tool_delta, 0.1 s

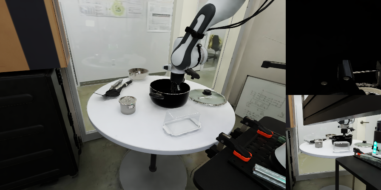R 196 386 742, 0 100 2, 3 2 -100, 35. Camera 423, 1 44 90, 100 -2 0

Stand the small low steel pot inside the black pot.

R501502499500500500470
